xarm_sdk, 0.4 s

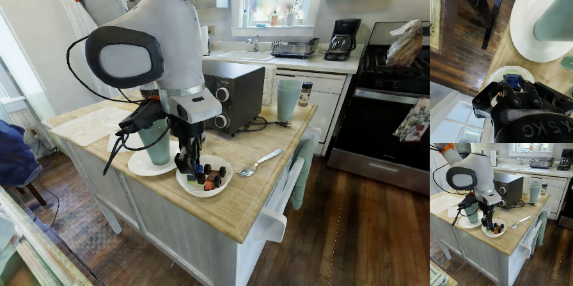R 367 -259 39, 0 0 -100, 92 39 0, 38. Camera 98 -504 350, 70 46 -54, 53 -85 -4
arm.set_servo_cartesian([366.8, -259.5, 38.7, -179.8, 0.0, 112.8])
arm.set_gripper_position(365)

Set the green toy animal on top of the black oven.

arm.set_servo_cartesian([367.9, -258.2, 69.7, -178.9, 0.6, 116.7])
arm.set_gripper_position(413)
